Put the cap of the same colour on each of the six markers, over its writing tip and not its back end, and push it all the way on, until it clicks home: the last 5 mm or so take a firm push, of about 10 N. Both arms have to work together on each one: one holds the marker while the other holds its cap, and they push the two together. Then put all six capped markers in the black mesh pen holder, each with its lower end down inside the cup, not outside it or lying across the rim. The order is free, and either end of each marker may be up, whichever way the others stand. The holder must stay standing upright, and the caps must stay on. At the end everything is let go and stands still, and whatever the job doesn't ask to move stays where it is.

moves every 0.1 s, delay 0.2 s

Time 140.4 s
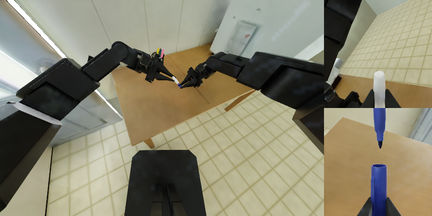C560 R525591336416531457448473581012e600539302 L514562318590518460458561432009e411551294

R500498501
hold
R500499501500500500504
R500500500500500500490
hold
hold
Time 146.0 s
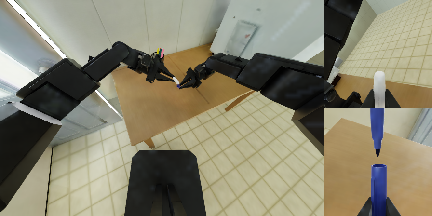C560 R523592334415531457448472581011e600540301 L515563318590518461458560432009e411551294

R500500501500500500490 L497494498
R500500500 L498496499
R500500500500500500504 L499497499
hold
R500500501500500500490
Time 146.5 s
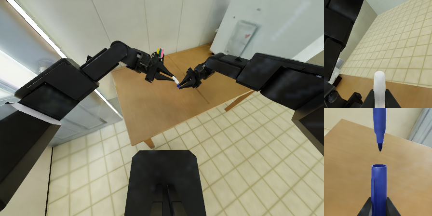C560 R523592334415531457448472581011e600540301 L514561318590518461459561432009e411551294

hold
R502499502500500500504 L500502500
R503498503 L501503500499500501500
R503498504501501499490 L501504501
R503499504 L502504502
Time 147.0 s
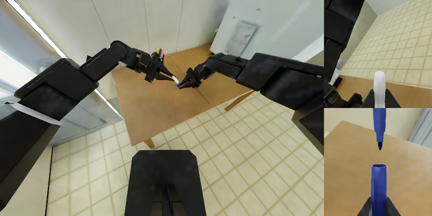C560 R524591334415530456448473581011e600540301 L514561318590518461458561432009e411550294

R502498502500500500504 L502505503
R501498502 L502504503500500500500
R502499503501501500490 L502504504
R503500502 L502505504
R501499501500500500504 L501505504
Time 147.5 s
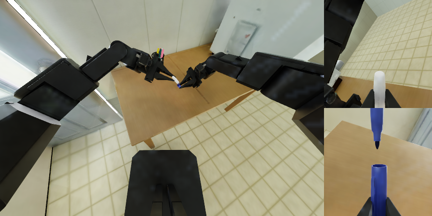C560 R524591335415530456448472581011e600539301 L514561317590517460458561432009e411550294

L501505504
R501500501501500500490 L501504503
L501502501
R501501500500500500504
hold
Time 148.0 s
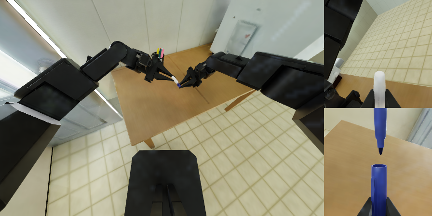C560 R524590335415530457449472581011e600539301 L514562319590518461459560432009e411551294

R501501500500500500490
hold
R501501500500500499504
hold
R499501500500500500490
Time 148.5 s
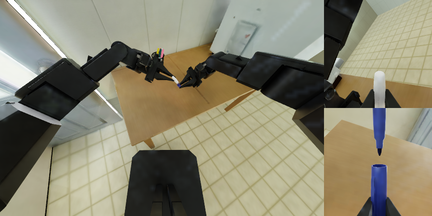C560 R524591335415530456448472581011e600539301 L514562318590518461459560432009e411551294

hold
R499501500500500500504
hold
R499501500499500500490 L502502500
R499501499 L503504500
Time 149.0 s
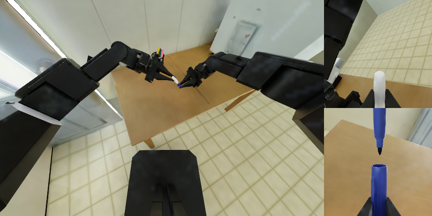C560 R524591335415530457448472581011e600539301 L514562318590518461459560432009e411551294

R498501499500500500504 L503505501
R497500499 L502505502
R497499498500500500490 L501506503
R498499498 L502507504
R498499498499499501504 L502507504
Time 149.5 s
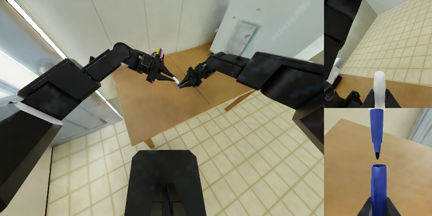C560 R524591335415531457449472581011e600539301 L515563319590518461459561432009e412551294

R498498499 L503507504
R499501500500500500490 L501507505
L500508507
R500500499500500500504 L500506506
L500506505
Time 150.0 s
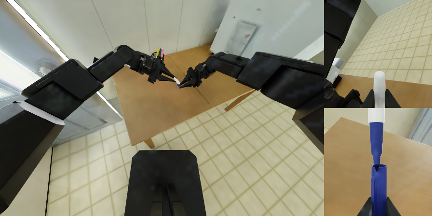C560 R524592336415532457449473581011e600539301 L516565320590516459459561433009e414551295

R498498499500499501490 L499505504
R498498499 L499506503
R498499499500500501504 L499506504
R498499499 L499506504
R498498499500500501490 L499505504
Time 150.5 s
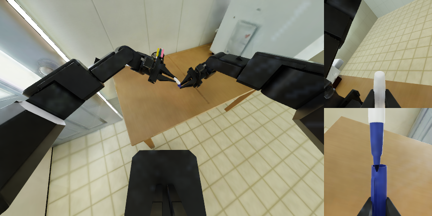C560 R525592336415532458449473582011e600539301 L517566321590516459459561432009e414551295

R498497500e499496502 L499505504
R498497499500499501504 L495498500
R499498499 L492490497501499501500
R500496501501499499490 L493489495
R501497501e502500499 L494492495
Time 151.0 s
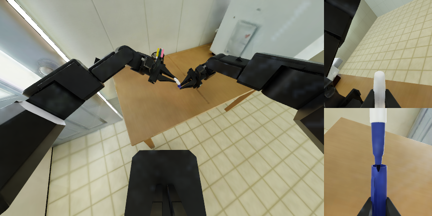C560 R525592335415530457449473582011e600539301 L517566320590516460458560432009e414551295

R502500501501500500504 L495494496
R501502500 L496495497
R503507500499501498490 L497496496
R504508500 L498497495500501500500
R504508501500502498504 L499499496
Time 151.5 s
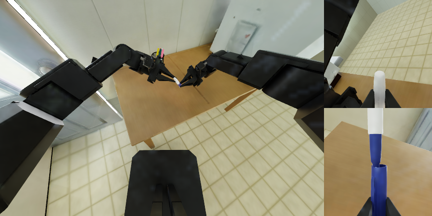C560 R524589335415530456448471580011e601538301 L516565320590518461458560432009e413551295

R504508501 L500499497
R504506500499501500490 L501500499
R502505499 L501502501
R502505500499501499504 L501504501
R502504500 L502504502
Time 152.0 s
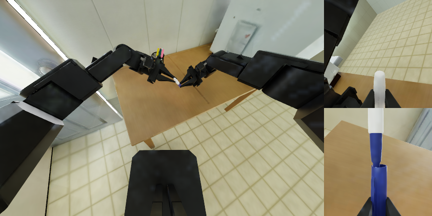C560 R524589335415530457448471580011e601538301 L516565320590518461458560432009e413551295

R502502501500500499490 L502503503
R502502501 L501502504
R501501501500500500504 L500501503
L500498502
R501500501500500499490 L499498501
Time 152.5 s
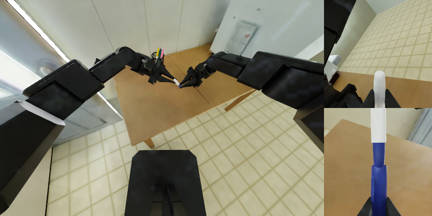C560 R524590335415531457448472581011e601539301 L516568321590518460458560432009e414551296

L499498501
R500500501500500500504 L499498501
L499498501
R500500500500501500490 L499498501
L499498501
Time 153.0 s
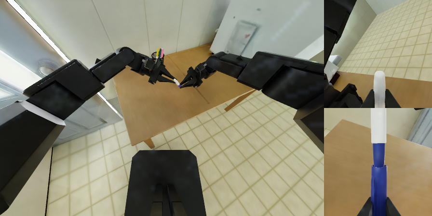C560 R525591335415531457448472581011e601539301 L516568321590518460458560432009e414551296

R499498500500500501504e499496502 L499498501
R499498499e499496502 L499498501
R501501499501499498490 L500497500
L500498500
R501499501501500500504
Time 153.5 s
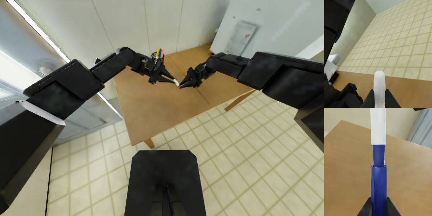C560 R524591335415530457449472581011e600538302 L516568321590518460458560432009e414551296

hold
R501500500500500500490
hold
R501500500500500500504
hold
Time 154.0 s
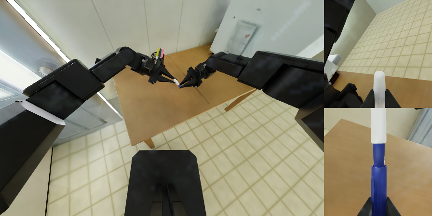C560 R524591335415531457449472581011e600538302 L516568321590518460458560432009e414551296

R500500500500500500490
hold
R500500500500500500504
R499497498 L501502501
R498495497500500500490 L502505503
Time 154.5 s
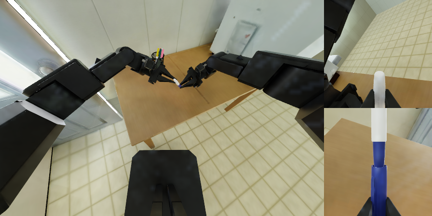C560 R525591335415531457449472581011e601538302 L516568321590518460458560432009e414551296

R497494496 L502505504
R495493496500499501504 L503507506
R495492495 L503508507
R495493496500499502490 L502507507
R495492496 L502507507
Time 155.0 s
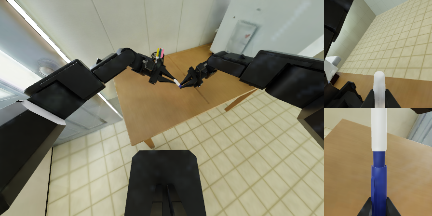C560 R525590334415532457449473581011e602537301 L517569322590518459458561433009e415551296

R493491495500499502504 L503509508
R492490494 L503509508
R490488492500498503490 L502511508
R487486491499498503490 L501513510
R486486491499497504504 L501514510499497502500
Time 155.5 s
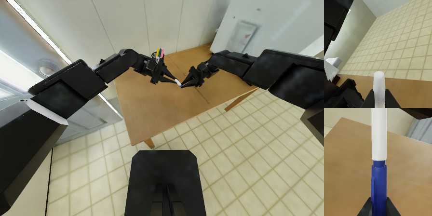C560 R526589334415535460450474583011e604537300 L518569323589516458458561433009e417551297

R487486491500496505500 L502515510500497502500
R484484488500496505490 L502518511500497502500
R483484488500496505490 L501518511499497503500
R480481486499494506504 L501520512499496504500
R500500500500500500500 L500500500500500500500
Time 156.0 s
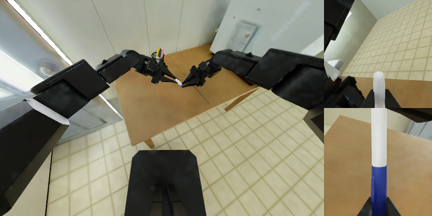C560 R527588334415537462452475584011e606536299 L519570323589514457459563434009e418551298

R500500500500500500490 L500500500
R498499499
R497499499500499501504
R497499499 L500502501
R497498499500499501515
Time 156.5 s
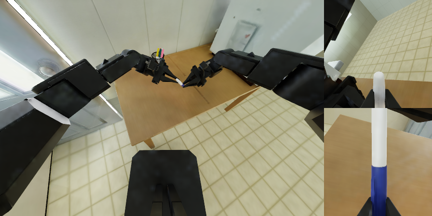C560 R528588334415537463452475584011e606536299 L520569323589514457458563434009e418551298

R497498499500500501515 L500502501
R497500499500500500510
R497499500
hold
hold
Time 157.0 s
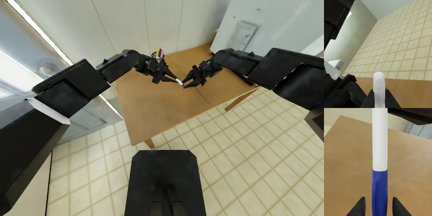C560 R528588334415537462452475584025e606536298 L520570324589514457459563434009e418551298

R503498502
R507494503
R513494507500502500500 L497497513496492501500
R518493512500504499500 L493494527492485502500
R521491519498514498500 L488488545489476502500
R521490525496523498500 L484489558485468503500
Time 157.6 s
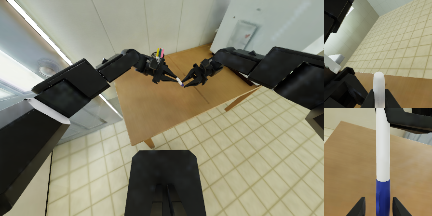C560 R528585334414534461452474584026e608536298 L520569326591515462461559429009e418552298

R516486528494530502500 L479489561484467503500
R510490528492535502500 L479494558484468504500
R509491526493536501500 L480493558484468504500
R508490519492533501500 L481492556484469503500
R502486514493531501500 L483492554485469503500e510507502
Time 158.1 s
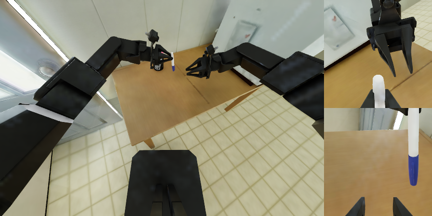C560 R533577350406533506501484599026e617540289 L513560356597519514506536407009e417555295

R497486514493531501500 L485488554485469503500e516504506
R495485509494528502500 L492483550485471501500
R494485508494526503500e498520492 L493486550485472502500
R494488504496518502500e495518497 L491485554487471502500
R488491501498510503500 L490489556487470503500
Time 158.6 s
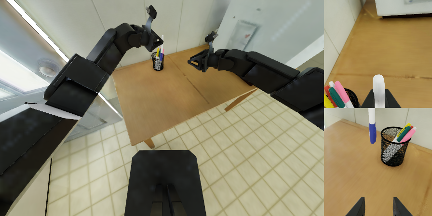C560 R539570365432538562566497575026e624545280 L500558389567541561564509424009e424554299

R489497498498504501500 L491504551486472503500
R493501496 L492513547487475503500
R498503497 L491529532490483503500
R499504498 L492539518493490502500
R499504498 L492550507495495502500
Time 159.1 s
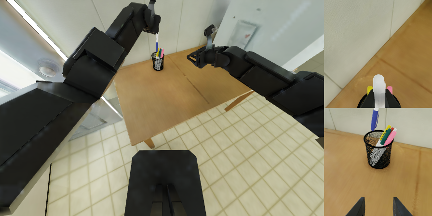C560 R536567366437537568573500568026e623549280 L495557414533557575591500459009e441544308

R499503499 L493555501497498501500
L499551496
L502550493496500501500
L504534495497500501500
L505522496
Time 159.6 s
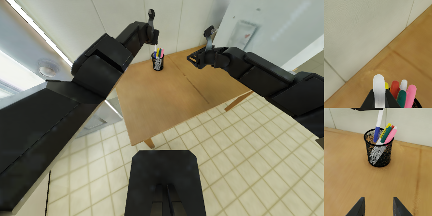C560 R536567365437538567573500568026e623549280 L491577417529559576594499465009e445544309

L505514496499501501515
L505511496499501501515
L505510496499501500510
L505510496
L505511496
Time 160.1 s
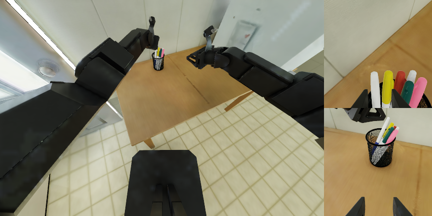C560 R535567365436538567573501569026e622549280 L491579417528559575594500465022e447546309

L505511496
L502504492
L498495489
L499475483
L491460480
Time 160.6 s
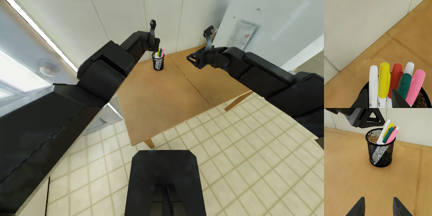C560 R535567365436538567573500569026e622549280 L493583413529562573593499464022e444549307

L494454467505502499500
L500455455505502498500
L505461445505503499500e477533476
L506464441505503499500e481531476
L507469454504503496500
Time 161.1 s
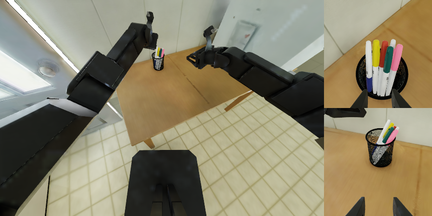C560 R535567365436538567573500569026e622549280 L489570395525564572594502466022e433558301

L502474469505503499500
L497483487504501499500
L497492495503500499500
L495497499
L496497499
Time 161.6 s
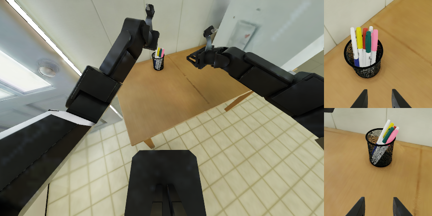C560 R535567365436538567573500569026e622549280 L492562381529562573593500463022e429566295

L496496499
L496496499
L496497500
L497498500
hold
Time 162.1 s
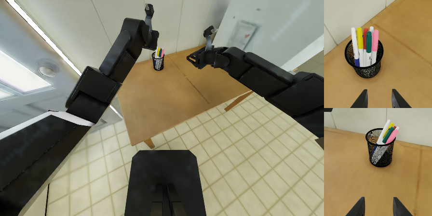C560 R535567365436538567573500569026e622549280 L491561381529561574593500464022e429566295

hold
hold
hold
hold
hold
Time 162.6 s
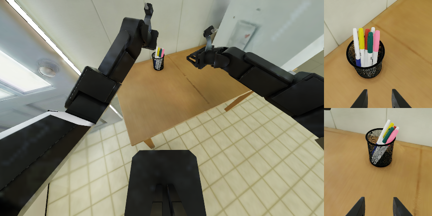C560 R535567365436538567573500569026e622549280 L491561381529561574593500464022e429566295

hold
hold
hold
hold
hold
